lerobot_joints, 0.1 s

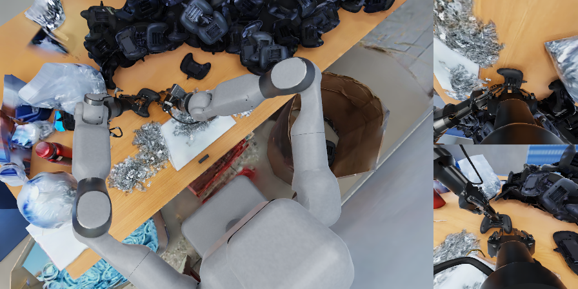R joints 39 54 -104 92 116 1 23, 667 -103 745, 71 28 -65, 37 -93 0, 32. L joints 146 80 -86 -43 96 -25 -48, 682 -52 771, 12 -56 -82, 93 35 -10, 11. Camera 173 -7 1906, 15 -13 -98, -65 -76 0
{"right_j1.pos": 39.0, "right_j2.pos": 54.5, "right_j3.pos": -103.7, "right_j4.pos": 92.3, "right_j5.pos": 116.4, "right_j6.pos": 1.0, "right_j7.pos": 23.1, "right_grip.pos": 36, "left_j1.pos": 146.5, "left_j2.pos": 80.2, "left_j3.pos": -86.3, "left_j4.pos": -43.2, "left_j5.pos": 95.6, "left_j6.pos": -24.8, "left_j7.pos": -47.6, "left_grip.pos": 12}

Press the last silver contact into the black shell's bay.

{"right_j1.pos": 43.5, "right_j2.pos": 51.6, "right_j3.pos": -103.4, "right_j4.pos": 95.8, "right_j5.pos": 117.1, "right_j6.pos": -1.7, "right_j7.pos": 23.3, "right_grip.pos": 25, "left_j1.pos": 142.9, "left_j2.pos": 76.9, "left_j3.pos": -86.7, "left_j4.pos": -48.5, "left_j5.pos": 95.2, "left_j6.pos": -26.2, "left_j7.pos": -47.1, "left_grip.pos": 14}
